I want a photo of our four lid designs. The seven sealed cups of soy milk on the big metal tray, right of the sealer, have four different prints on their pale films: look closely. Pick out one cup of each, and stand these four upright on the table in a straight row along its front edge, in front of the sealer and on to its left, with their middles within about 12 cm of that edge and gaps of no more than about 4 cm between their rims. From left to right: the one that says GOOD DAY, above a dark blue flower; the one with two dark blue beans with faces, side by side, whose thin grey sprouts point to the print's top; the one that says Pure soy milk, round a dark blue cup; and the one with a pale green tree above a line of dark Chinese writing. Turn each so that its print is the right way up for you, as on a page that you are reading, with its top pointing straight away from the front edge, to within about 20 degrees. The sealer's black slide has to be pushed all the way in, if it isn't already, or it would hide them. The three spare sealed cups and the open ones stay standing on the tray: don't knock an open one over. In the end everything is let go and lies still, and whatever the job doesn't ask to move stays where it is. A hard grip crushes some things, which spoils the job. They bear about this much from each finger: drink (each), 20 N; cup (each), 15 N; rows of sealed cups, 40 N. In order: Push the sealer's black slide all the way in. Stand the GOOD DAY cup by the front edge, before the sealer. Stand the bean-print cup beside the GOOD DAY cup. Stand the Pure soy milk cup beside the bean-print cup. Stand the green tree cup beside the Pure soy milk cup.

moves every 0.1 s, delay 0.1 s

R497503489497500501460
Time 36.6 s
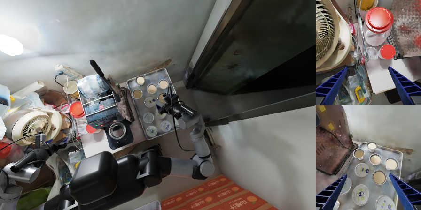C578 R506728306444560557572501569104e561694205 L336729239494584554600502508103e327674140

R494507477493501501460
R490511463488502502460
R487512455484502503460
R486513450479502506460
R486514448477502508464
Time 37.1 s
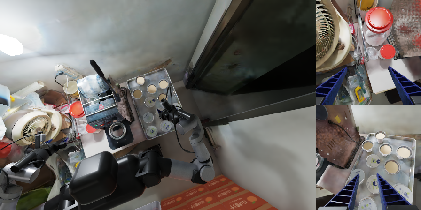C578 R501733290443568545574519565035e560693199 L336729239494584554600502508103e327674140

R487514449476503510479
R487513450476503511493
R486514452476503513500
R485515453476503515500
R482517456477504517505
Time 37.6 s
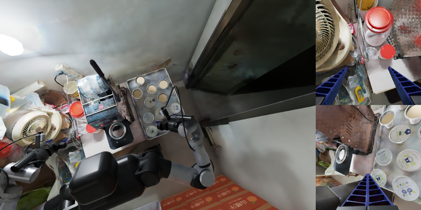C578 R493740264429568518568558545002e559693192 L336729239494584554600502508103e327674140

R479518457479504519505
R475520458480504520500
R472521460481504521500
R467522462484503521500
R464523463486503521500
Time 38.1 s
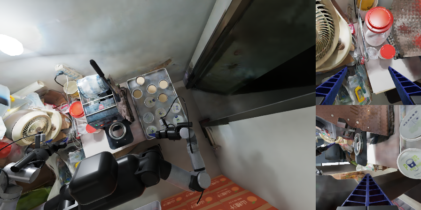C578 R481749243410543502543589514002e555701183 L336729239494584554600502508103e327674140

R464521467489503518500
R464519470491503514500
R461517474496501508500
R457516475
R460509481
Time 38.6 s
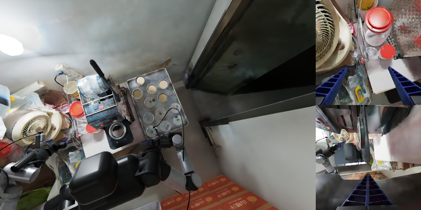C578 R462760227402521501521598500002e546714175 L336729239494584554600502508103e327674140

R464505485
R473503490
R479501492
R490501496
R496499499
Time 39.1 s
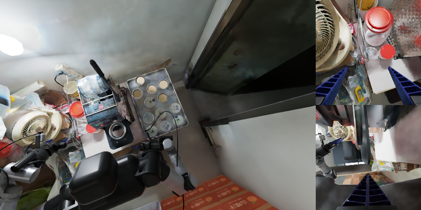C578 R448763221402521501521598500002e541718172 L336729239494584554600502508103e327674140

hold
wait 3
R498500505
R496500510
R495500513
R495501513
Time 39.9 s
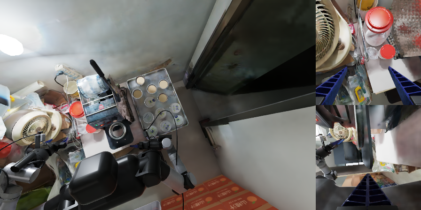C578 R446763224402520501520598500002e541720174 L336729239494584554600502508103e327674140

R493501517
R492501521
R490501528
R489501531
R489500531
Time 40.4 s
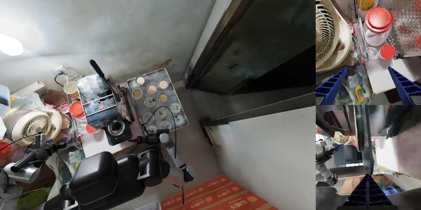C578 R442763234402520501520598500002e541727183 L336729239494584554600502508103e327674140

R489500530
R491501525
R493501521
R496501511
R499501504
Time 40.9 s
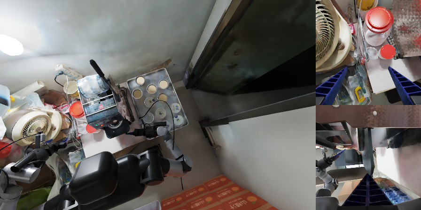C578 R437763246402520501520598500002e539733195 L336729239494584554600502508103e327674140

hold
hold
R498501506
R496501513
R493500522
R490500527
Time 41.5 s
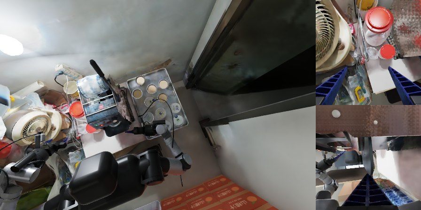C578 R435763250402520501520598500002e539735200 L336729239494584554600502508103e327674140

R490500527
R491500524
R494501518
R495501514
R497501510
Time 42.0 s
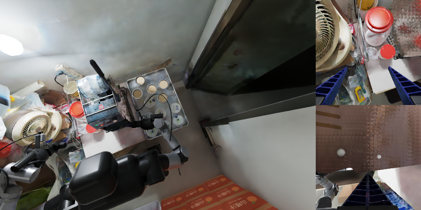C578 R431763261402520501520598500002e535738210 L336729239494584554600502508103e327674140

R498500507
R499500505
R499500504
R499500503
hold
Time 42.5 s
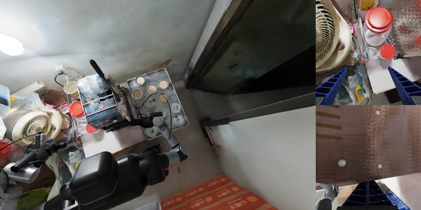C578 R430763264402520501520598500002e534739213 L336729239494584554600502508103e327674140

hold
hold
R513498499
R526497496
R544495496
R556493498
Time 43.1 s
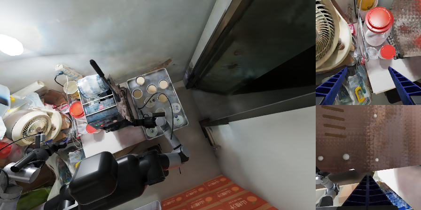C578 R437762263402520501520598500002e538736211 L336729239494584554600502508103e327674140

R561495506500501498540
R560496510499502496540
R551498513499503487540
R542501513499503479540
R535503519500503471540
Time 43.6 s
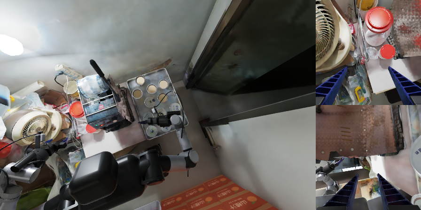C578 R465760267405532503532595498055e549723209 L336729239494584554600502508103e327674140

R533506525499504466540
R523507529499504464525
R515512531498504463510
R507513532496503464500
R503513528495502469500
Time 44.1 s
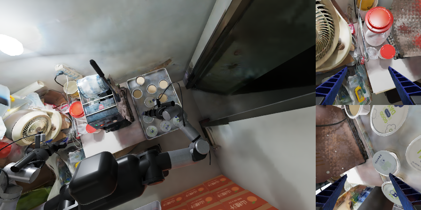C578 R478765282444582508582557488103e556698229 L336729239494584554600502508103e327674140

R504508520498501479500
R504509524497502478500
R504514532495504472500
R499511534496502477500
R499509530496501483500
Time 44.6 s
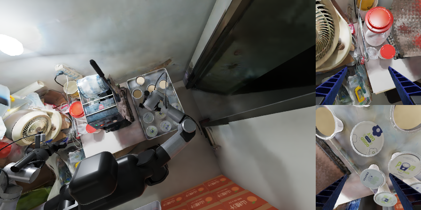C578 R481772297488599503597512480103e540698256 L336729239494584554600502508103e327674140

R504509524498502491500
R501507518
R503505509
R500502502e498495503
Re500494502
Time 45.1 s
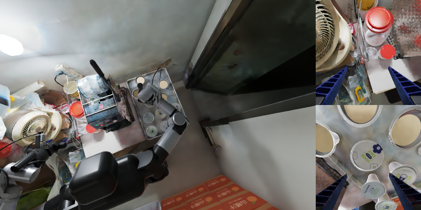C578 R482775306499600501598501478103e528702265 L336729239494584554600502508103e327674140

hold
hold
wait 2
R499512498
R497523497
R499528497
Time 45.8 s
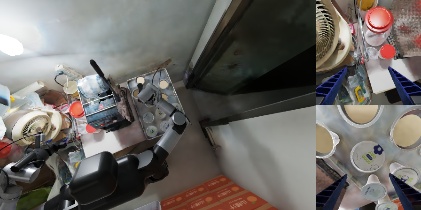C578 R481778306499600501598501478103e527701265 L336729239494584554600502508103e327674140

R501525501
R503519507
R503514511
R503508514
R503504514
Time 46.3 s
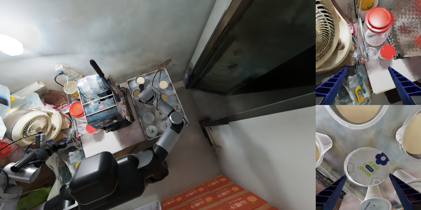C578 R482788309499600500598501478103e524706265 L336729239494584554600502508103e327674140

R502502510
R501501507
R500500503500499499495
R500500502500500499495
R500500500500500500493
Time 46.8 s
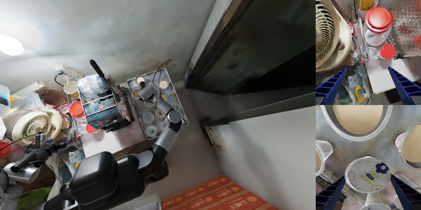C578 R483788313500600500598500478101e522706266 L336729239494584554600502508103e327674140

R500500500500500500493
R500500500500499500493
R500500500500499500493
R500500500500500500493
R500500500500500500495
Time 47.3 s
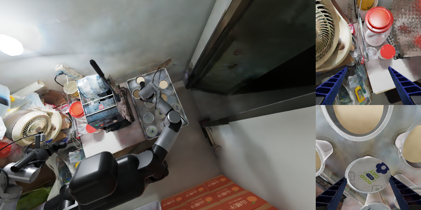C578 R483788313500600500598500478093e522706267 L336729239494584554600502508103e327674140

R500500500500500500506
R500493500
R500486500
R499475502
R498467502
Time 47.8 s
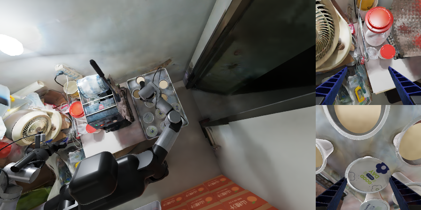C578 R483785312500600499598499478093e522705267 L336729239494584554600502508103e327674140

R498461502
R499458502
R499464502
R499471502
R499485501e502486502
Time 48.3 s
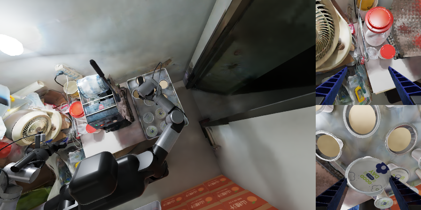C578 R483767312500600500598500478093e524697268 L336729239494584554600502508103e327674140

R499494502e502490501
hold
hold
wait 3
R499500490500506500500
R499499480500511500500
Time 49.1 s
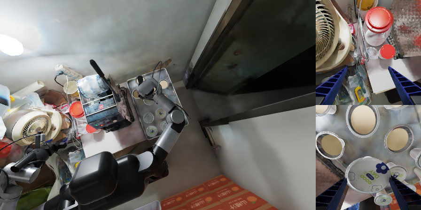C578 R483764312500600500597500476093e526694268 L336729239494584554600502508103e327674140

R500500469500519500500
R500500463500527500500
R500501460500531500500
R499500460500533500500e524485482
R499500461500534500500e522484483
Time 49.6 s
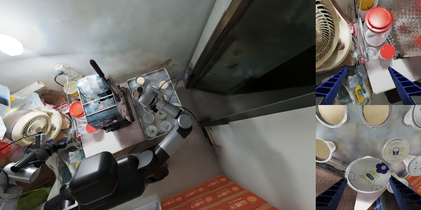C578 R483764296500600500575500434093e536691261 L336729239494584554600502508103e327674140

R500501463500535500500
R499501462500535500500
R499500462500535500500
R496500461500534500500
R493501461500534500500
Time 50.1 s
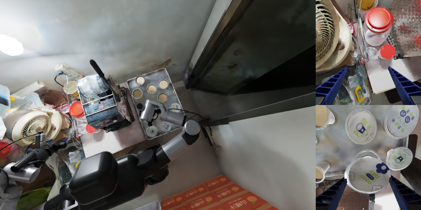C578 R482764277500600501515500401093e544684253 L336729239494584554600502508103e327674140

R486501463500530501500
R481501465500525501500
R470503466499515500500e480541520
R460505467499506500500e464552529
R451510466
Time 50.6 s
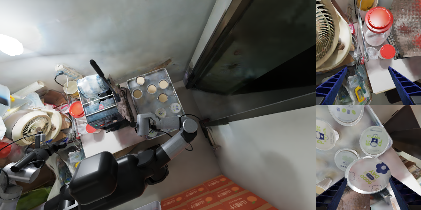C578 R472765259501600500468500405093e539691256 L336729239494584554600502508103e327674140

R449514463
R448518461
R447520464e426530517
R448521468e428520510
R448520472
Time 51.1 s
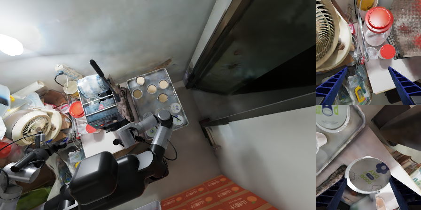C578 R444773241499600500467500406093e507714268 L336729239494584554600502508103e327674140

R454520475
R459520479
R471521486
R479523490
R490520495
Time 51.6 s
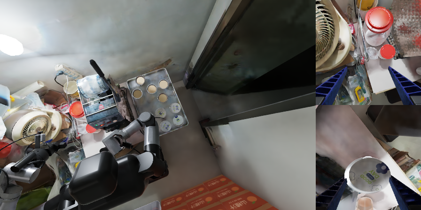C578 R423784230499600500468500405093e482722265 L336729239494584554600502508103e327674140

R497517496
R500510499500500500514
R501503498500500500512
R500500499500500500508
hold
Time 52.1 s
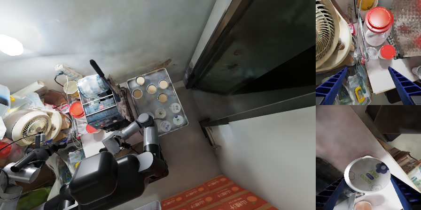C578 R421789229500600500468500405103e481724263 L336729239494584554600502508103e327674140

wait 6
R500501500501495504500
R499501500502489508500
R500500500503483513500
R499499499503479518500
R501499498501478519500
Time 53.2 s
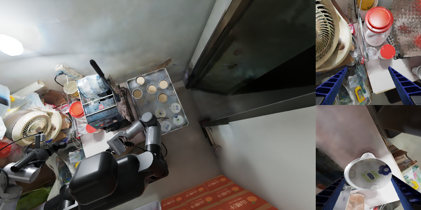C578 R420789230484599503486500401103e489723265 L336729239494584554600502508103e327674140

R501499497499478518500e558494496
R501500498499482514500e548495494
R500499499498488511500
R500499500499494506495
R502501501500499501495
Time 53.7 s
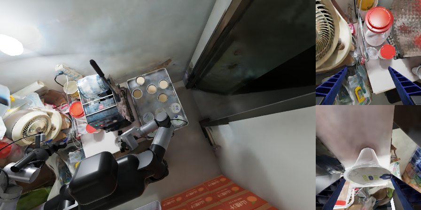C578 R420789229459591492519500402102e511719265 L336729239494584554600502508103e327674140

R500500500500500500493
R500499500500500500493
R500499500500500500493
R500499500500500501493
R500500500500500501493
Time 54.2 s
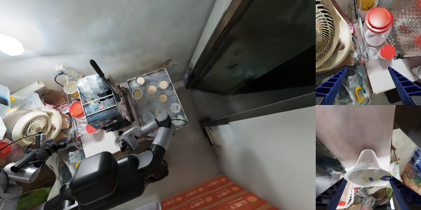C578 R420789229459591492519500402094e512719264 L336729239494584554600502508103e327674140

R499500500500500500495
R499499500500500500506
R500495500
R500491501
R499486501
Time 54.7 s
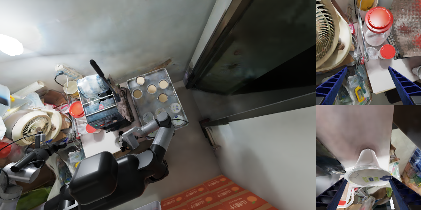C578 R420788229459591492519500402093e513718265 L336729239494584554600502508103e327674140

R498483501
R498489501
R499496501
hold
hold
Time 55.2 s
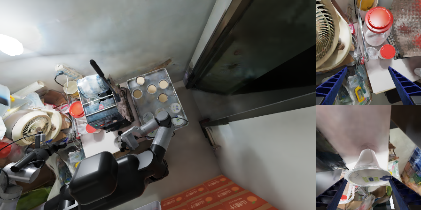C578 R420783229459591492519500402093e511717266 L336729239494584554600502508103e327674140

hold
R489499496500499500500
R480499493500498500500
R466499487
R458501485500499500500
R450500481e447525486
R449501482e447525480
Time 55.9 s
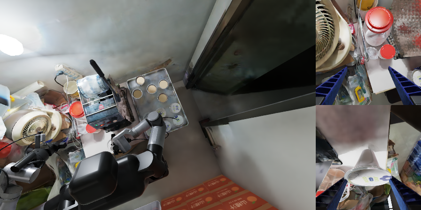C578 R405783223459591491522500402093e495722265 L336729239494584554600502508103e327674140

R453500483
R460501487
R469506492
R476511493
R488514497
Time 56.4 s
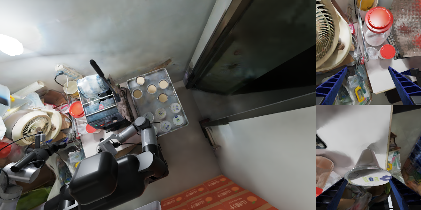C578 R385785215459590490522500402093e474729258 L336729239494584554600502508103e327674140

R495512498
R499508500500500500514
R499503499500500500512
R500501500500500500508
hold
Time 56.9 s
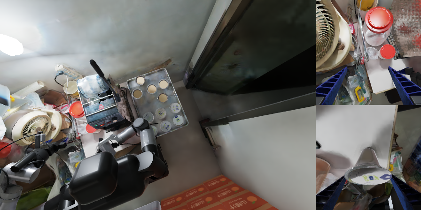C578 R382788214458590491522500402103e473730256 L336729239494584554600502508103e327674140

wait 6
R511496503
R522492505
R537489511
R546487515
R553490521e560497508
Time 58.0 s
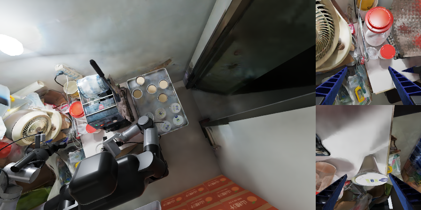C578 R394786218459591491521500402103e484728260 L336729239494584554600502508103e327674140

R555491523e567495502
R557493525
R555492526
R556493526
R555494527e568464482
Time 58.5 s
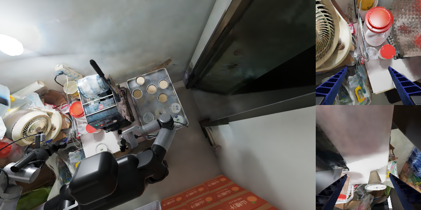C578 R424783231459591491522500402103e518718261 L336729239494584554600502508103e327674140

R555494527e563459475
R556493528
R554493529501499499500
R553494529501497498500
R551494529502491496500
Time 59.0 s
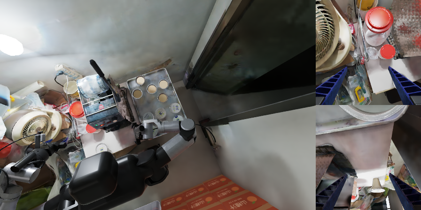C578 R452779245459591489525499403103e545692251 L336729239494584554600502508103e327674140

R552494530503487493500
R553493527504483492500
R556493523505480492500
R557495515505480492500
R558498508505481493500
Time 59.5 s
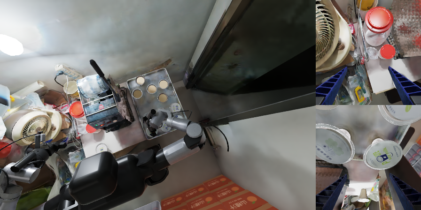C578 R481776256475596484554500416103e550672245 L336729239494584554600502508103e327674140

R554499500504484494500
R550500497504487495500
R541500496503491496500
R535501496502495497500
R526501497500497499500
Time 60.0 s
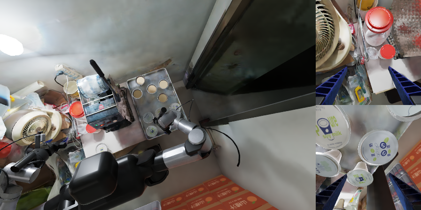C578 R506776257488598487574501433103e550659238 L336729239494584554600502508103e327674140

R521500498e495487498
R510500500e495491501
R503500501
hold
hold
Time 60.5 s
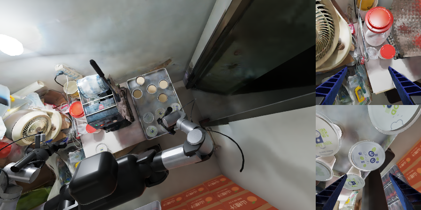C578 R513776256489598487575500434103e548655237 L336729239494584554600502508103e327674140

hold
R500501500499495502500
R500502499497490503500
R501502500495489503500
R501502501495488504500
R500508501498493502500
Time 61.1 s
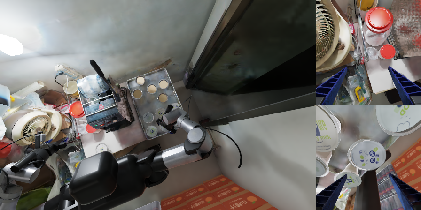C578 R513777255487597479584500445103e550660238 L336729239494584554600502508103e327674140

R498514499
R497518497
R499521497
R503518501
R505513506
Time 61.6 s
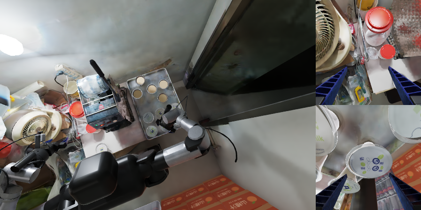C578 R513785255486597478586501448103e551668241 L336729239494584554600502508103e327674140

R507508509
R507505510
R505502509
R503500507
R501500503500500500495
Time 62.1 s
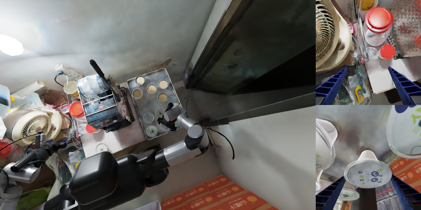C578 R516788259487597478586500448103e552672242 L336729239494584554600502508103e327674140

R500500501500500500495
R500500500500500500493
R500500501500500500493
R500500501500500500493
R500499500500500500493
